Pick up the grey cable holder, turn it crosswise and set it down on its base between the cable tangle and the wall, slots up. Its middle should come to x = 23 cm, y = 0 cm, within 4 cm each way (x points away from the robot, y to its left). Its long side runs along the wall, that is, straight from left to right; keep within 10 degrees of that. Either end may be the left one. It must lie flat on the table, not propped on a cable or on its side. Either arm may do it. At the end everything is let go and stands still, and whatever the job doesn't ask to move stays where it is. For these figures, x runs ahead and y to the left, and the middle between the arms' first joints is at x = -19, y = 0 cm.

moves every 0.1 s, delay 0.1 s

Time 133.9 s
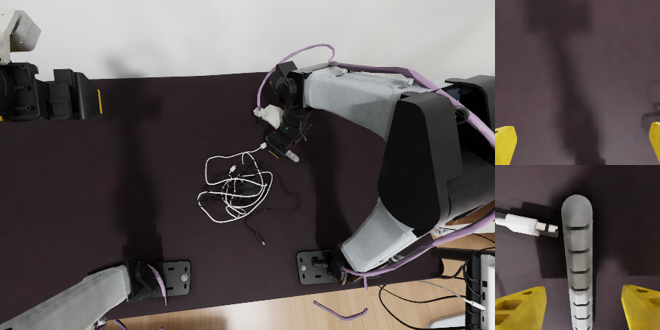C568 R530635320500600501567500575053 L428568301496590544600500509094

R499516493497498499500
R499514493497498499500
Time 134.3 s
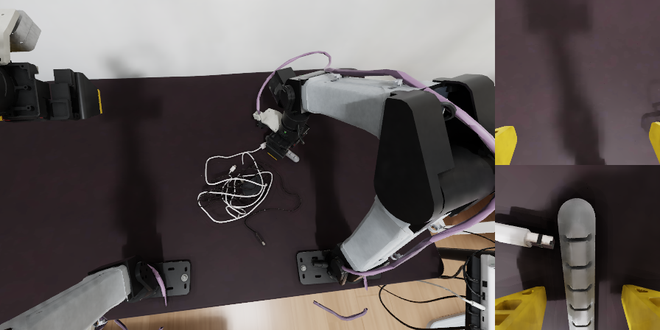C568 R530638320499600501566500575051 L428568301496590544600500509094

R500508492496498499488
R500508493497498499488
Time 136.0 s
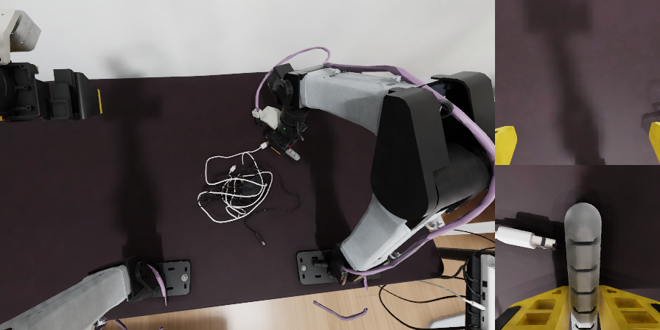C568 R529635322500600500566500575018 L428568301496590544600500509094

R498478505
R500487497497499499500
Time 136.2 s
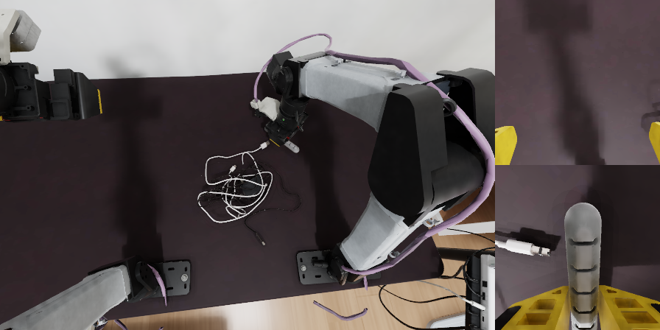C568 R528631326500600501566499575018 L428568301496590544600500509094

R502491494496499499500
R501492495
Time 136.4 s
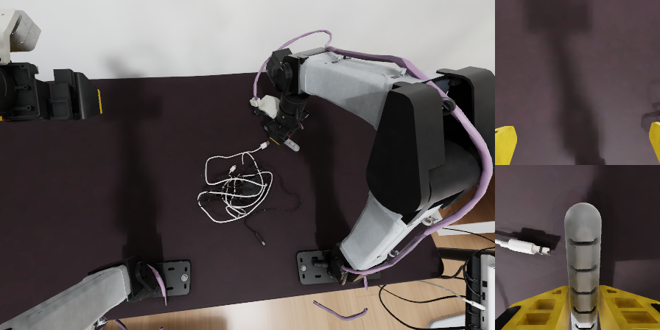C568 R528631325500600500566500575018 L428568301496590544600500509094

R500491498
R499491500
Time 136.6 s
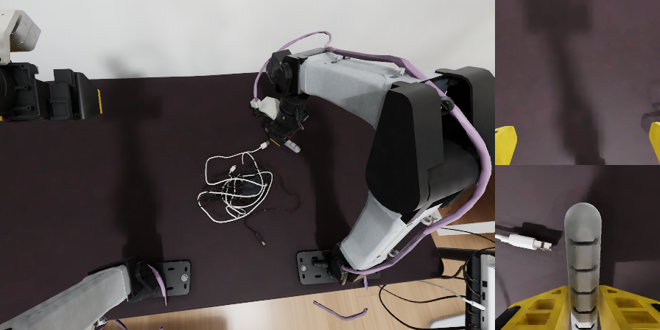C568 R528631325501600498566501575018 L428568301496590544600500509094

R499490501
R499490501
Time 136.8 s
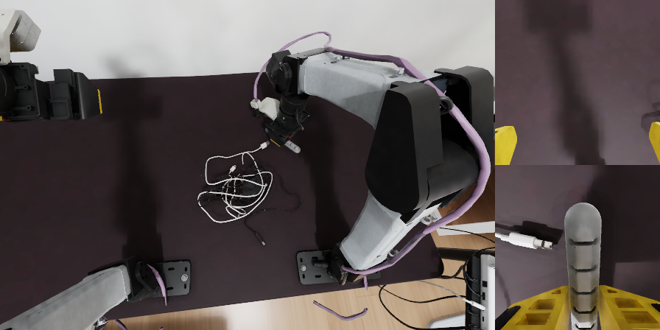C568 R529631324501600498566501575018 L428568301496590544600500509094

R499490501
R499490501
R499490501
R499490501
R499491501
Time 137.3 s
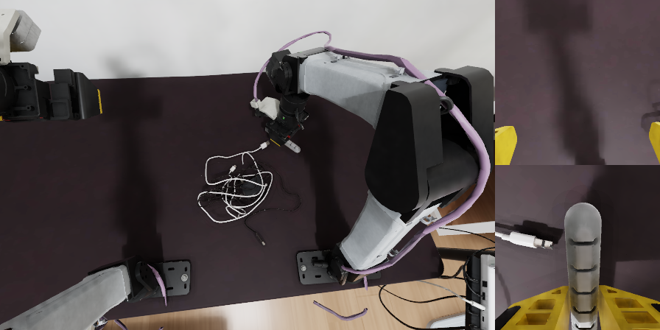C568 R528631325501600498566501575018 L428568301496590544600500509094

R499494499
R499496499
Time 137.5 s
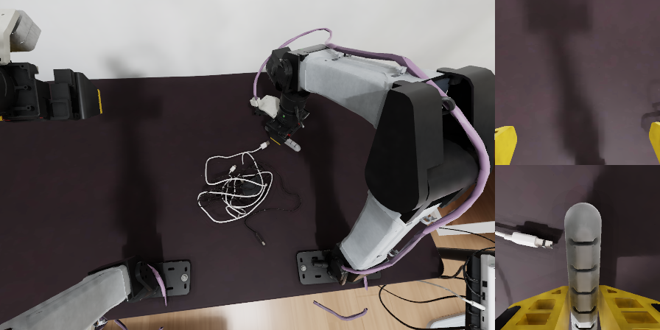C568 R528630325501600498565501576018 L428568301496590544600500509094

R499496499
R499496500
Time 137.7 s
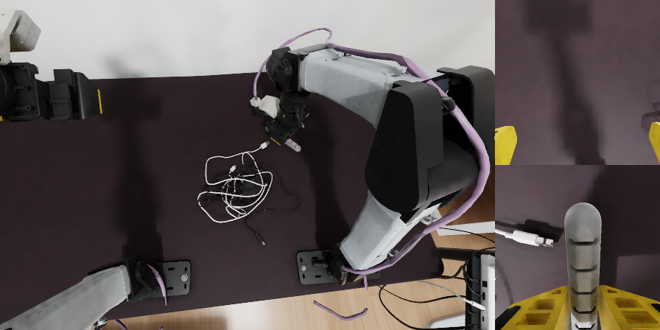C568 R528630325501600498565501576018 L428568301496590544600500509094

R499497500
R499497500
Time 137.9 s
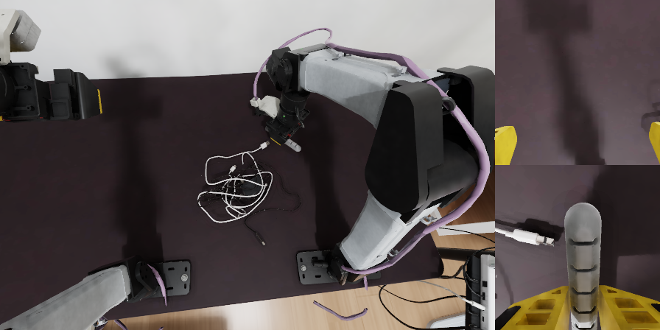C568 R529630324501600497565501576018 L428568301496590544600500509094

R499497500
R499497501
R499497501
R499497501
R499497500
R492490503501497501500
R486484506501493501500
R470479514501482501500
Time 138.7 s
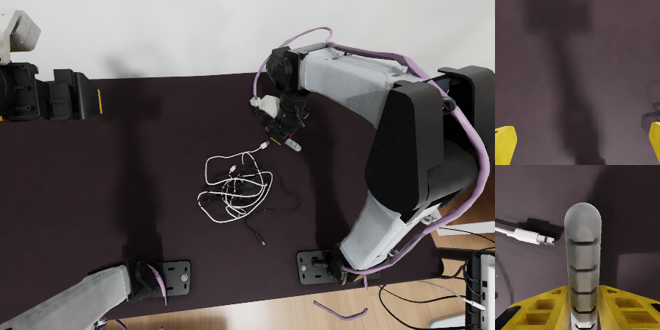C568 R528628325501600498565501576018 L428568301496590544600500509094

R459481516500473501500
R451490517498465499500
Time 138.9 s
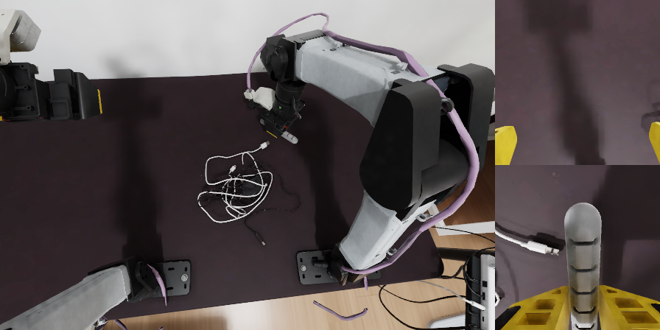C568 R523624329500600501558499582018 L428568301496590544600500509094

R450497515496462498500
R454506513496462498500
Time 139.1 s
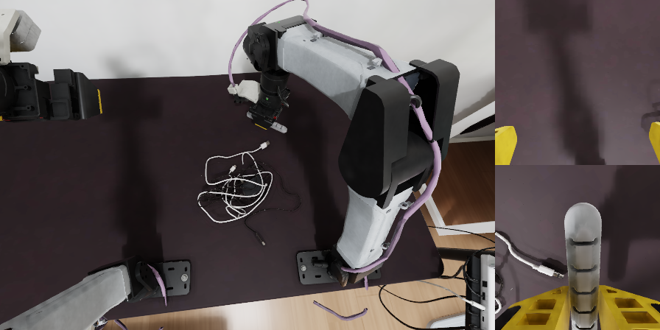C568 R513621334499600502542498591018 L428568301496590544600500509094

R459513511496464498500
R469521505496468497500
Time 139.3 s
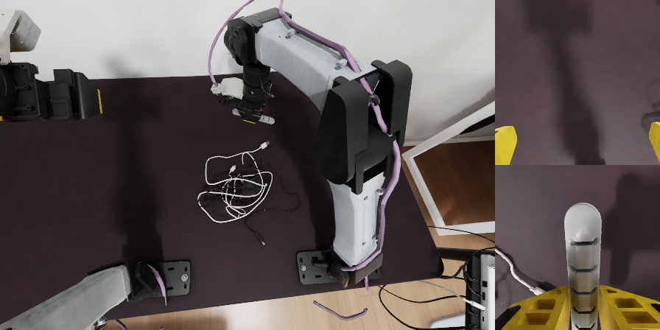C568 R505622338499600502524498597018 L428568301496590544600500509094

R475527504496471498500
R485531500496480498500
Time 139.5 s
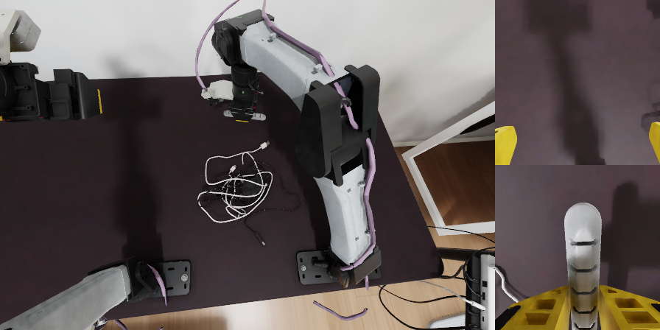C568 R499626340500600501508499600018 L428568301496590544600500509094

R492531499497488499500
R495527500499494500500
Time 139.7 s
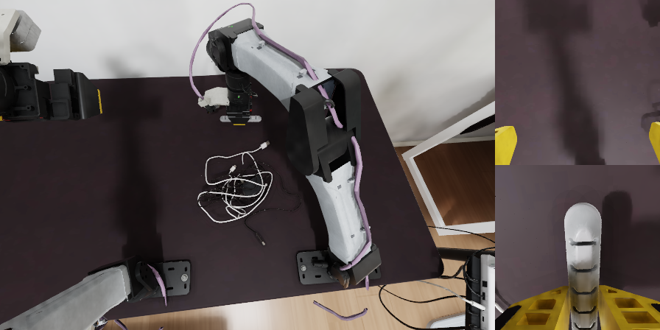C568 R497630340501600499498501600018 L428568301496590544600500509094

R496526500500497501500
R496524500
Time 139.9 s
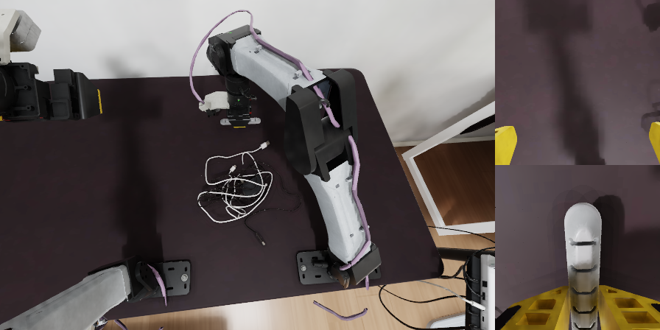C568 R497633340501600498496502600018 L428568301496590544600500509094

R496522499
R496516500
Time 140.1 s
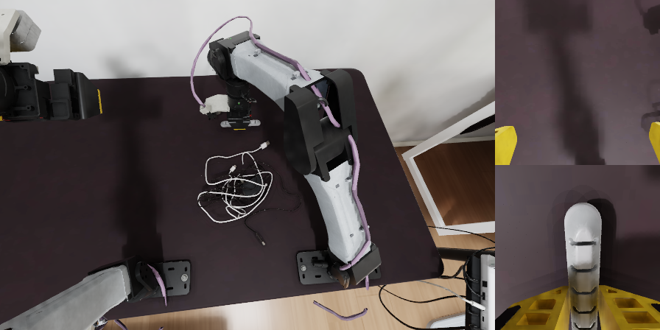C568 R497636340501600498495502600018 L428568301496590544600500509094

R497512499
R497510498
